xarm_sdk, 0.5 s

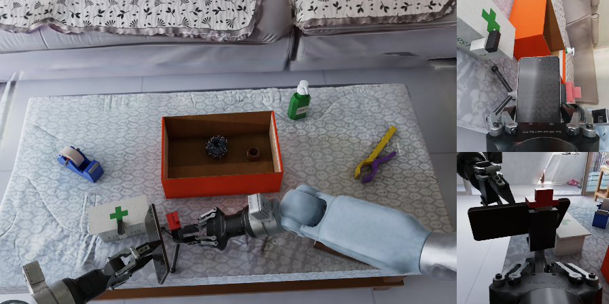R 448 96 64, 0 91 -41, 100 0 0, 16. L 403 139 117, 56 -75 -36, 11 -37 92, 72. Camera 116 -3 967, 52 -2 -85, -5 -100 0
right.set_servo_cartesian([447.8, 96.3, 64.5, 179.6, -65.5, 90.5])
right.set_gripper_position(130)
left.set_servo_cartesian([403.3, 138.5, 116.6, 111.4, -7.2, 33.9])
left.set_gripper_position(591)

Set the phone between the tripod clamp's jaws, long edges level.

right.set_servo_cartesian([448.0, 96.3, 64.6, 179.4, -65.5, 90.5])
right.set_gripper_position(0)
left.set_servo_cartesian([409.3, 116.2, 119.2, 111.1, -6.5, 33.8])
left.set_gripper_position(254)
